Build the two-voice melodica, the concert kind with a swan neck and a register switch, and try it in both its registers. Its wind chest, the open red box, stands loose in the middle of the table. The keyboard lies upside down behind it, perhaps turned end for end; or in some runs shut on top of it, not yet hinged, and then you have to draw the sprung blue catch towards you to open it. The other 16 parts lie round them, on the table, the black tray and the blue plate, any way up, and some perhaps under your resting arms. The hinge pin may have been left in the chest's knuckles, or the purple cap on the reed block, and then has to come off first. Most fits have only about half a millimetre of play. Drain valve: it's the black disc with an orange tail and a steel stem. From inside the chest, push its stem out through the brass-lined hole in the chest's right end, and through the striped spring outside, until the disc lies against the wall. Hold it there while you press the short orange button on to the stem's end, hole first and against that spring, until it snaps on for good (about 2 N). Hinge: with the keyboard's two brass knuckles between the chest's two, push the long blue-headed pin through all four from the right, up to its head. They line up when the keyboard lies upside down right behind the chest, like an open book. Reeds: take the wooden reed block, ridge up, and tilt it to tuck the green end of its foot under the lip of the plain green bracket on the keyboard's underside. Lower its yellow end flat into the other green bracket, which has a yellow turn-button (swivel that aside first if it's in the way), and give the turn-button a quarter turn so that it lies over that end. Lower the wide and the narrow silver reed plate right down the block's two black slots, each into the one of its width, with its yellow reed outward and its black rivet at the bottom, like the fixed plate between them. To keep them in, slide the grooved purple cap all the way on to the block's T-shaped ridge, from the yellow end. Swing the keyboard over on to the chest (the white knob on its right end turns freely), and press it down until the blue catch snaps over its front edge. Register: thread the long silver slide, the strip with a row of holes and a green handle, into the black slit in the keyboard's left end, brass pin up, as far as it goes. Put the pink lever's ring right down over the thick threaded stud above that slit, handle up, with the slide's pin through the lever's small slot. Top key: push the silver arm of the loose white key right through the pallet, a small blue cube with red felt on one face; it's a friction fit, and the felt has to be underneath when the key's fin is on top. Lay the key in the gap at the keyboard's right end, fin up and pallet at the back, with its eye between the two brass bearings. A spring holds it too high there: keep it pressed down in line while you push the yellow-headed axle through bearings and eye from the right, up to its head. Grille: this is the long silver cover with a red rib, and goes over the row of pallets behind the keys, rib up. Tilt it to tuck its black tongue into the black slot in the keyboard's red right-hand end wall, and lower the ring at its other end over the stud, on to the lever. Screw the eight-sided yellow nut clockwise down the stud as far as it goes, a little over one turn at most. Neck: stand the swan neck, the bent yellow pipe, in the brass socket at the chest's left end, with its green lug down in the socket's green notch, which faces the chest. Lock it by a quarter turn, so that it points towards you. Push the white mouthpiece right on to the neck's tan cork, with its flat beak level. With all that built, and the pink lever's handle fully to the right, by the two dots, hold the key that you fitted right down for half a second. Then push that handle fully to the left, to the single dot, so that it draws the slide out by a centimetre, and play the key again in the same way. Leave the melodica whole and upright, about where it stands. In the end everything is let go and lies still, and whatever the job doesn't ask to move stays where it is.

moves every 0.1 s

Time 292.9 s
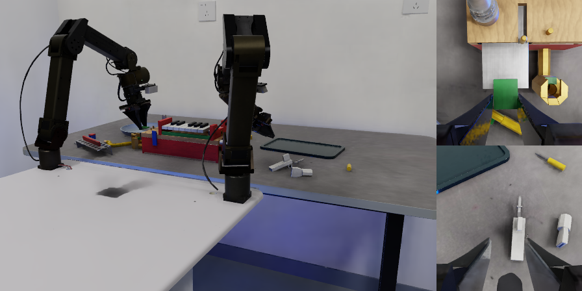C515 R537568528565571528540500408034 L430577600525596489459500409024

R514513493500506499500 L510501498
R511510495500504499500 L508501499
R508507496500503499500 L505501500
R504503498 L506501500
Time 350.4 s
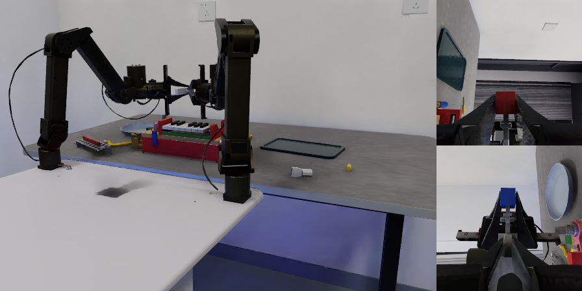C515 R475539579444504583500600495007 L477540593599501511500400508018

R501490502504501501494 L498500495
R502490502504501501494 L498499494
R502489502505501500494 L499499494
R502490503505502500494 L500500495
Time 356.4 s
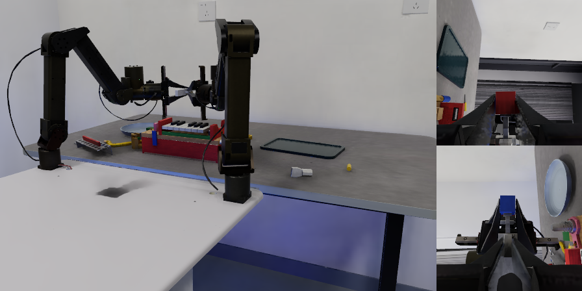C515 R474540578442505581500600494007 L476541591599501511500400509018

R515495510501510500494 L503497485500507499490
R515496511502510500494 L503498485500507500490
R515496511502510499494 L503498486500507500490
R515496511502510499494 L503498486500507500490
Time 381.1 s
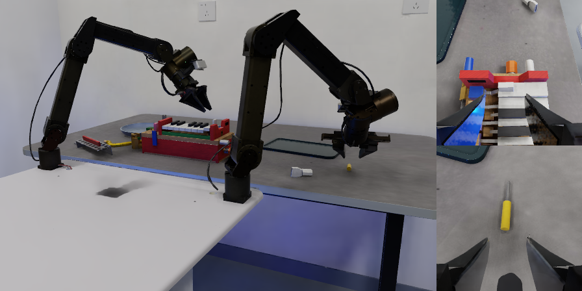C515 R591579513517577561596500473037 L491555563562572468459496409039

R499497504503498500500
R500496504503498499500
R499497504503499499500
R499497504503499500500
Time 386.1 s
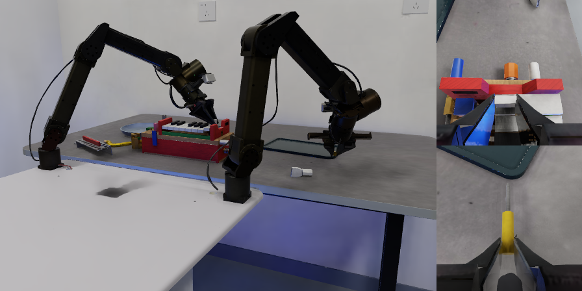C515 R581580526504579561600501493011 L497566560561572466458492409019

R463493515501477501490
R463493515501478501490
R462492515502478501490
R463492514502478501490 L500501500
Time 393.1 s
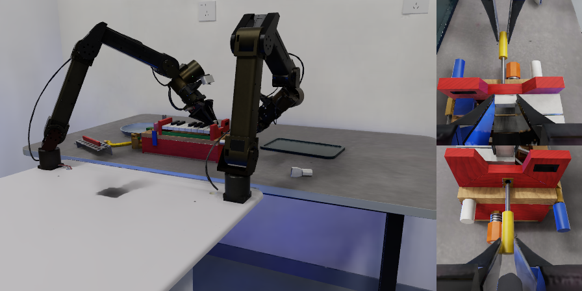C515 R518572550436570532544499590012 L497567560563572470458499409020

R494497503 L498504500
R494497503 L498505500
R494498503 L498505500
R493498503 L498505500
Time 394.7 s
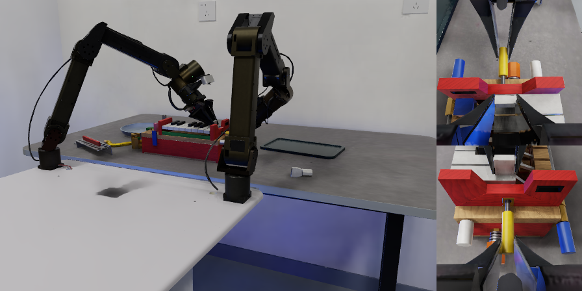C515 R512572553436570532545500589012 L497567560563572470458499409020

R498498500 L498504501
R498498500 L498504501
R498497500 L498504501
R498497500 L498504501
R498498501 L498504501
R498498501 L498504501
R498497501 L498504501
R498497500 L498504500
R498498500 L498504500
R498498501 L498504501
R496498502 L498504501
R494497502 L498504501
R493498502 L498504501
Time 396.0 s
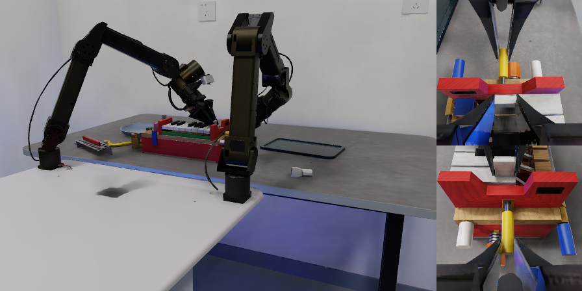C515 R511572553436570532545500589012 L497567560563572470458499409019

R493498503 L498504500
R492498503 L498504500
R492497503 L498504501
R492497502500500503490 L498504501
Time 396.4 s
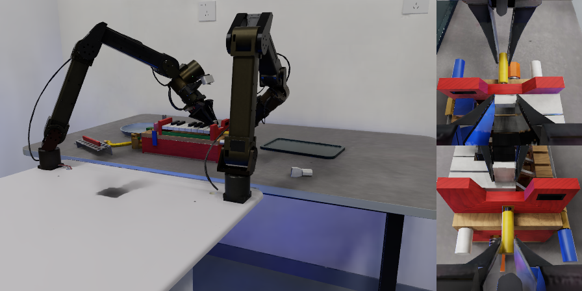C515 R510572554436570532545500589012 L497567560563572470458499409019

R492496502500499503490 L498504501
R490495503501499504490 L498504500
R488494503502498505490 L498504500
R487493504502498505490 L498504501
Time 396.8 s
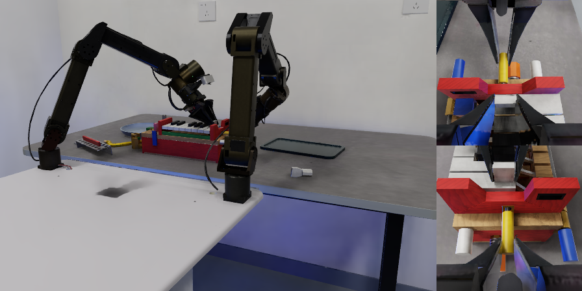C515 R510572554436570532545501589012 L497567560563572470458499409019

R485492505503498506490 L498504500
R485492504503498506490 L498504500
R488492503502498506490 L498504500
R490492502502498506490 L498504500
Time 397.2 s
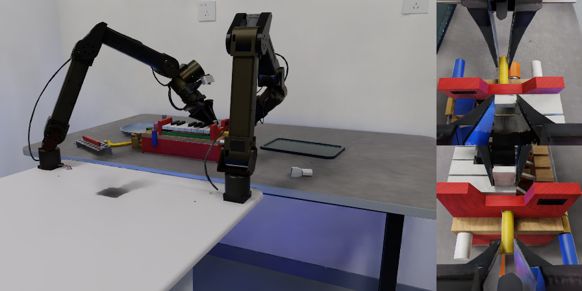C515 R509572554436570532545500589012 L497567560563572470458499409020

R490492502502498506490 L498504500
R490492502502498506490 L498504500
R490492502502499506490 L498504500
R490492502503499506490 L498504500
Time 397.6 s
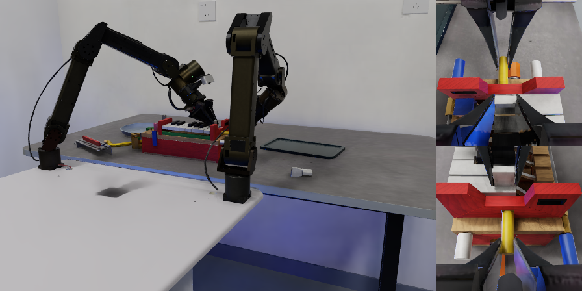C515 R509572554436570532545500590012 L497567560563572470458499409020

R490492502503499505490 L498504500
R490492502502498506490 L498504500
R490492502502498506490 L498504500
R490492502502498506490 L498504500
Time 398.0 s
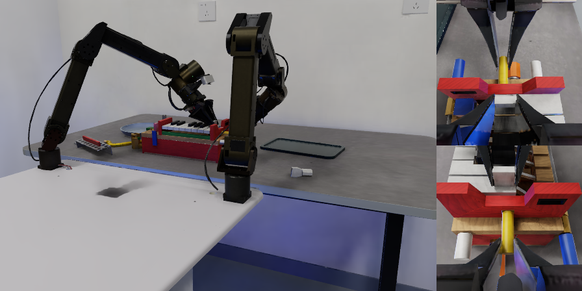C515 R509572554436570532545501590012 L497567560563572470458499409019

R490492502502499506490 L498504500
R490492502502499505490 L498504500
R488491502503498506490 L498504500
R487490502503498507490 L498504500
R486490502503498507490 L498504501
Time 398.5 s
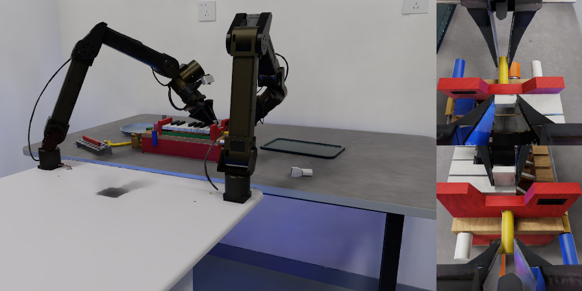C515 R509572554436570532545500589012 L497567560563572470458499409019

R486489503503498508490 L498504500
R486489503503497508490 L498504500
R486489502503497508490 L498504500
R488491502503498506490 L498503500
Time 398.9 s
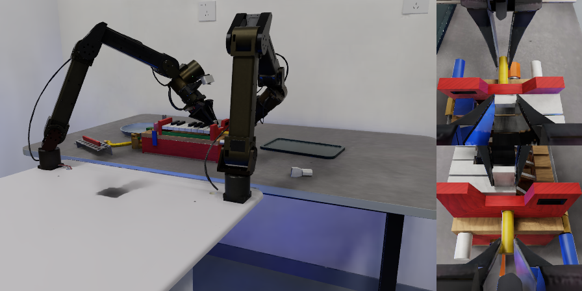C515 R509572554436570532545501589012 L497567560563572470458499409019

R491493502502499505490 L499502500
R492493501502499505490 L499502500500500501490
R494495501501499503490 L499502500
R497497500501500502490 L499501500
R498498500
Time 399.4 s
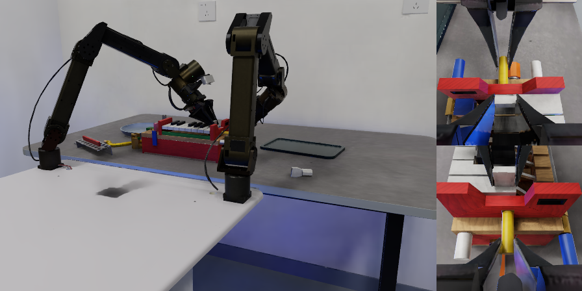C515 R509572554436570532545500589012 L497567560563572470458499409019

R497497500
R497497500
R497497500
R497497500
R497497500
R498497500
R498497501
R498497501
R498497501
R498497501
R498497501
R498497501
R498497501
R498498501500500501516 L500500500500500500515
R498498501500500501516 L500500500500500500515
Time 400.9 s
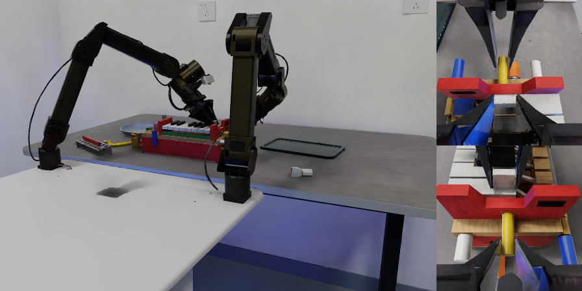C515 R508571555434568533544500590019 L497567559562572469458498409026

R499499500500500501512 L500500500500500499511
R503505498498501497500 L501500504
R504506498498501496500 L501500504
R505506498498501496500 L501500503
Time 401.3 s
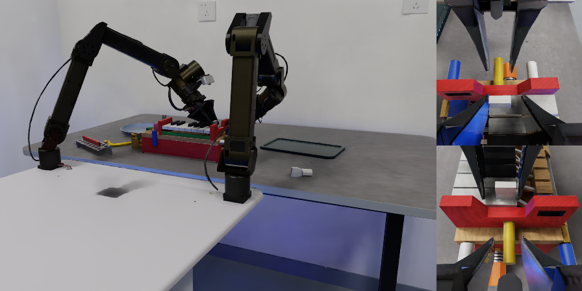C515 R507570555432566533544500590026 L497567558562572469457498410032

R505506498498500496500 L501500503
R505506498498500496500 L501500503
R505506499498500496500 L501500503
R505507498498501496500 L501500503
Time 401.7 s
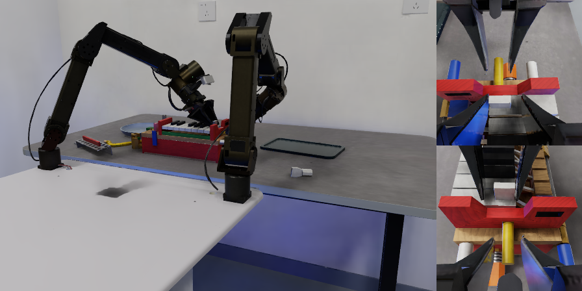C515 R507570555432566533544500590026 L497567558562571469457498410032

R505507498498501496500 L501500503
R505506498498501496500 L501500503
R505506498498500496500 L501500503
R505506499498500496500 L501500503
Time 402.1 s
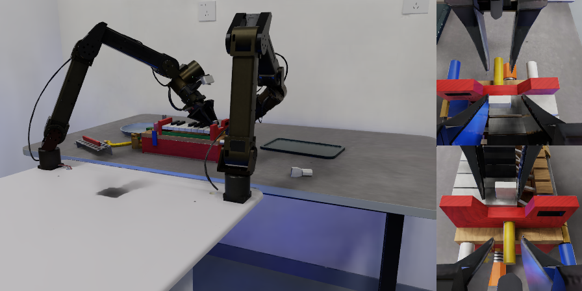C515 R507570555432566533544500590026 L497567558562571469457498410032

R505506499498500496500 L501500503
R505506498498501496500 L501500503
R505507497498501496500 L501500503
R505506498498500496500 L501500503
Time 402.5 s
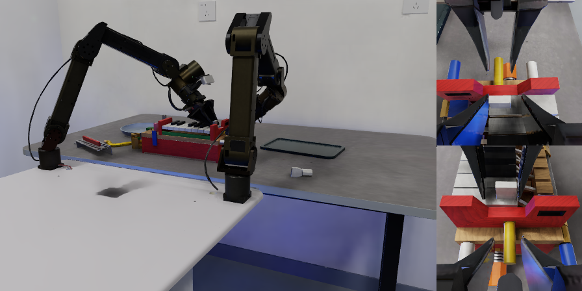C515 R507570555432566533544500590026 L497567558562571469457498410032

R505506498498500496500 L501500503
R505506498498501496500 L501500503
R505507498498501496500 L501500503
R505506499498501496500 L501500503
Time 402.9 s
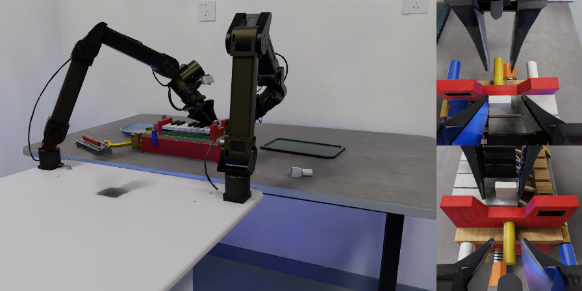C515 R507570555432566533544501590026 L497567558563571469457498410032

R505506498498501496500 L501500503
R505506498498500496500 L501500503
R511498496498500496500 L496491505
R516490493498500496500 L490482508
R518487492497501496500 L485475509501499500500
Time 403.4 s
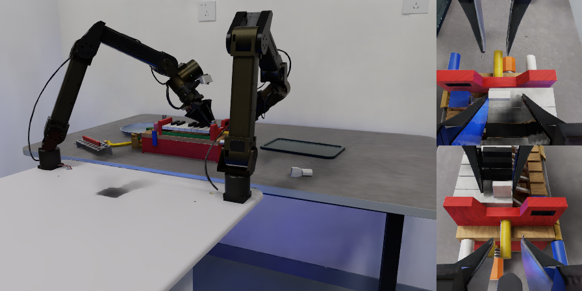C515 R510566555433566534545500589026 L493566560560574470459496409032

R517486492497501495500 L485469509502500498500
R515488502495504494500 L480467509505502496500
R514491511493507492500 L475469510507503496500
R513497512492508491500 L479472508507504495500
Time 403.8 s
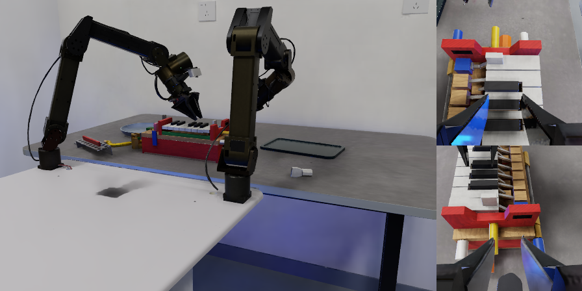C515 R513558558436568536549500587026 L481561563555579473459497409032

R512503513491509491500 L479476507508504495500
R512506517490510491500 L475478508508504495500
R513507520491511491500 L473478510509504496500
R512508513494509492500 L487480507507504494500
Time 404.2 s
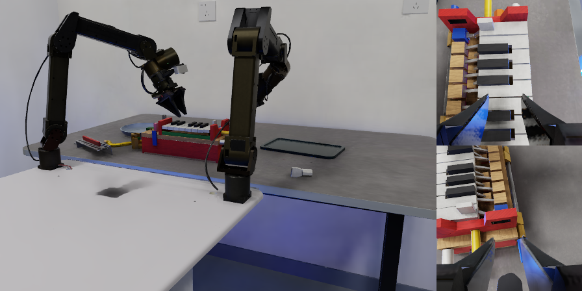C515 R515557565443574536557504582026 L469559566550584479457503410032

R512509513495509492530 L486483506506505494500
R513509518495511491530 L479484508506505495500
R514509523495513490517 L473483510508505496500
R513509515496510492500 L487484506506504494500
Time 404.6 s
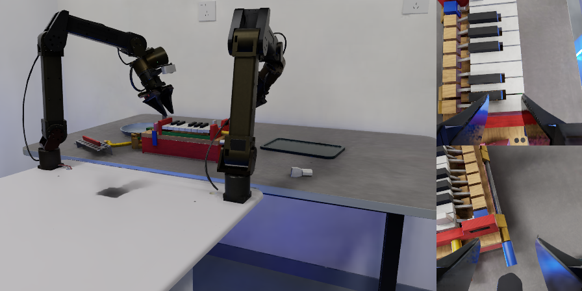C515 R516557571451578539566504575055 L457559568546587482453506412032

R513509514497510493500 L487486506505505494500
R514509518497512492500 L480486508505505495500
R515508523497514492500 L473486510506506496500
R514507516498511493500 L487486506505505494500
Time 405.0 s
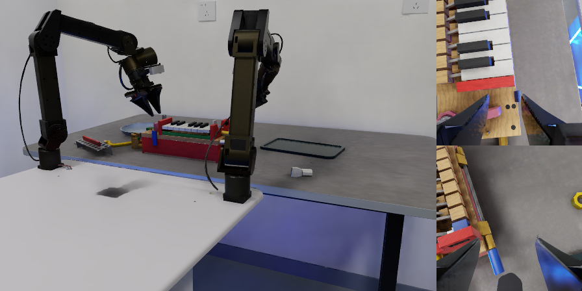C515 R517558577457580543574504567056 L446559571541589483450507414032

R514507515498511493500 L487487506504505494500
R514507519498513493500 L480487509504506494500
R515508523499515493500 L473488510504506495500
R514507515499511493500 L487488505504506494500
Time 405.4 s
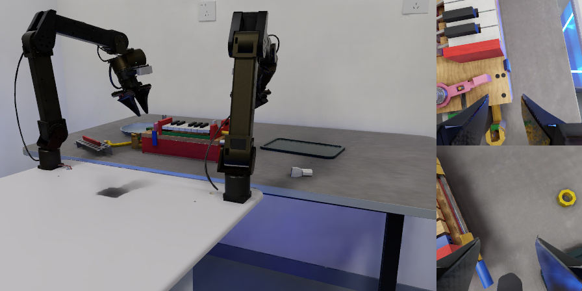C515 R518559583464581546581503558056 L435560573537591483446507416032

R515506515500511494500 L488488506503506493500
R515506519501513494500 L481488509503506493500
R516507523502515494500 L473489510503506494500
R514506516501511494500 L487489505503506493500
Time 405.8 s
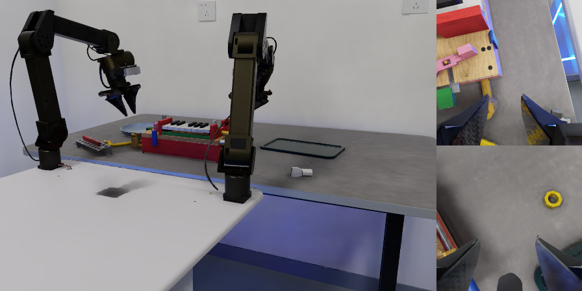C515 R520560589470581551587501548056 L424560576535592481442505419032

R515506516501512495500 L488490506503506493500
R515507520502514495500 L481490509503506492500
R516509523503515496500 L473491511503506492500
R514507516502512495500 L487490507504506492500
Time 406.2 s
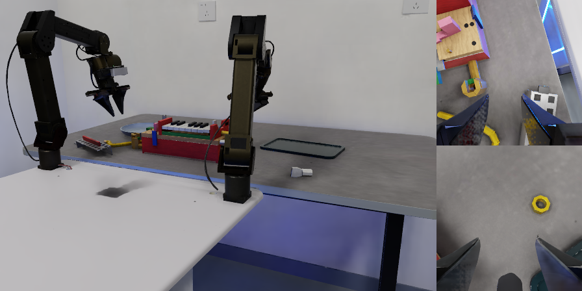C515 R521562595476579556592501538056 L413560578534592478438504422032

R515508516502512496500 L488493507504506492500
R515510519503514496500 L480496510504505492500
R516512522503516496500 L473499512503506492500
R515508516502512496500 L486496509504505492500
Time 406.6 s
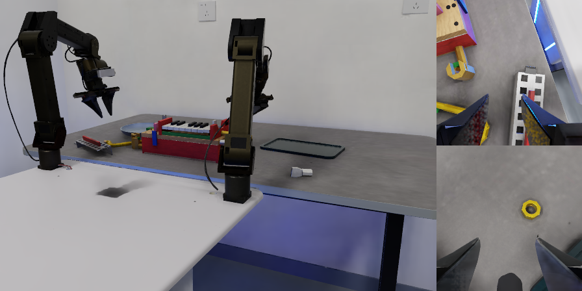C515 R522565600482578560596501527056 L402562580535590474434504425032

R515510516503512496500 L486500510505505492500
R516513519504514496500 L480504512505505492500
R516516521504515497500 L476507513505505493500
R515512516503512497500 L486502511506504494500
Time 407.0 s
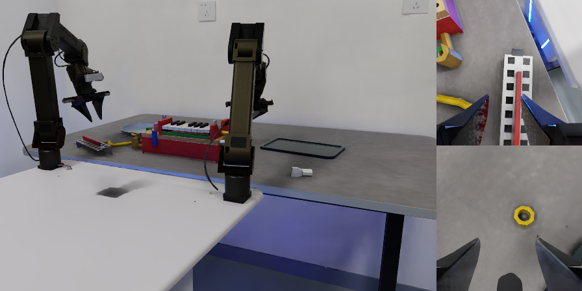C515 R523569606487575564598502517056 L393566581537588471431506428032

R515511514503511496500 L490502510506504494500
R514512513503511496500 L491504511505503494500
R514514511503510496500 L490505511505502495500
R514511510503509496500 L493503511506502496500
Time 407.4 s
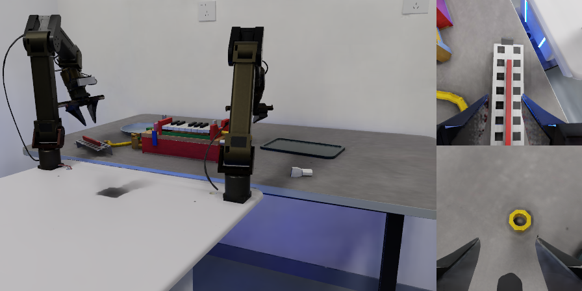C515 R524574609490574567599503511056 L388569582538587468428506431032

R514508509503509496500 L495501511507501496500
R513507508502508496500 L497500511507501496500
R512507507502508496500 L498499511507501496500
R513507507501508496500 L498500511506500496500
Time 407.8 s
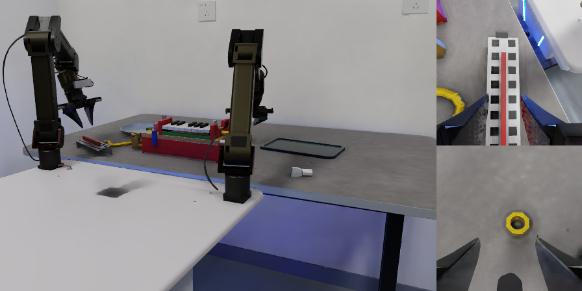C515 R525576611492572569600504507056 L385571583539586468427508432032

R513507507502508496500 L497500511506500497500
R513507506502507495500 L497500511506500497500
R512504505501506495500 L500498510507500497500
R512502504501506495500 L502496510507500497500
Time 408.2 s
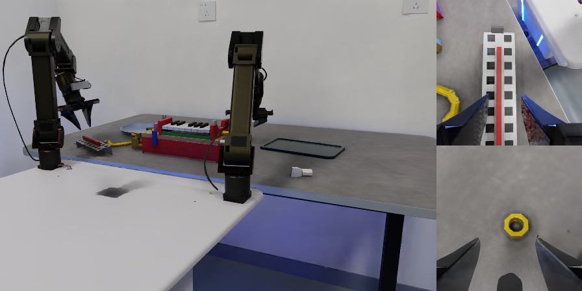C515 R525577612493571570600504505056 L383573583539586467427508433032

R512502503500506495500 L503495510507500497500
R512502502500506495500 L503495510507499497500
R512503502500505495500 L504495510506499498500
R512503501500505495500 L504495510506499498500
R512503501500505495500 L504495510506499498500
R512503501500505495500 L503495510506499497500
R512503502500505495500 L503495510507499497500
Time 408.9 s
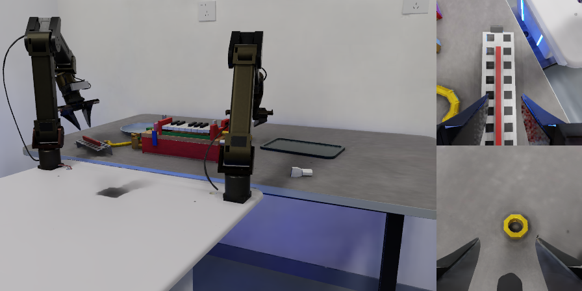C515 R525577612494571570600504504056 L383573583539586467426508433032

R512502502500505495500 L504495510507499498500
R509501502501504496500 L504494510507499498500
R508501502501504497500 L504495510506499497500
R508501502500504497500 L504495510506499497500
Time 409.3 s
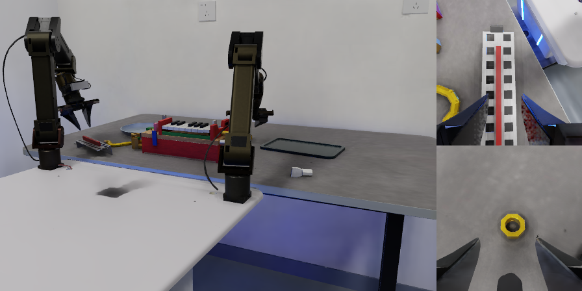C515 R526578613496571570600503503056 L383573583539586467426508433032

R508500502500504497500 L504495510506499497500
R508501501500504497500 L504494510506499497500
R508503500500503497500 L504494509506499497500
R508503500500503497500 L505494509506499498500
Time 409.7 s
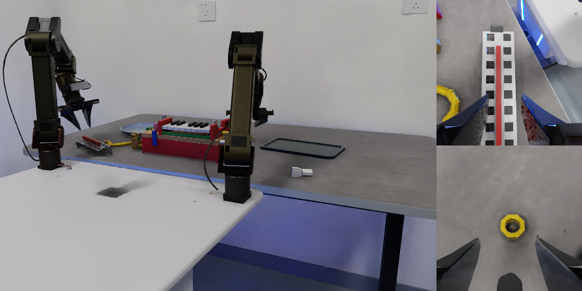C515 R526578613496571570600503503056 L383573583539586467426508433032

R508501501500503497500 L505494509506499498500
R508500502500503497500 L504494509506498497500
R508501501500503497500 L503494509507498497500
R508503500500503497500 L504494509507499497500
